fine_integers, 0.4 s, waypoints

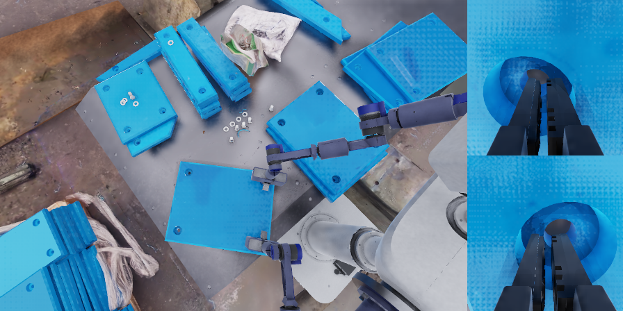R 341 70 43, -2 4 -100, 81 58 0, 4. L 153 292 51, 6 7 -100, -81 -59 -8, 3. Camera 326 287 1196, 18 -16 -97, -67 -74 -1
34076,7014,4286,-14156,-27629,-317,359,15327,29231,5098,-27235,13870,-286,307

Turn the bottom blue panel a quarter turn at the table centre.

34650,4443,4201,-13379,-27987,54,472,14328,25379,5169,-27304,13908,-240,498
